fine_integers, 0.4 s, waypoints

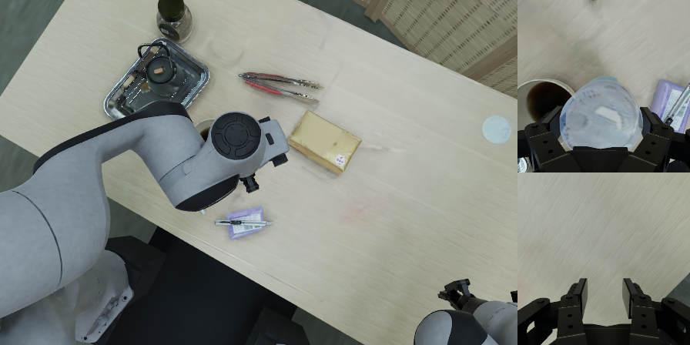R 330 -463 194, -1 0 -100, -80 -60 1, 35. L 402 54 156, 1 3 -100, -64 -77 -2, 71. Camera 312 -34 1001, 11 5 -99, 45 -89 0
32976,-46255,19406,28069,-14061,-117,3460,40198,5395,15615,-29261,10654,61,7056

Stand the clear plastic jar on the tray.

32972,-46248,19397,28070,-14060,-118,3473,42423,22278,16815,-30043,9224,11,3073
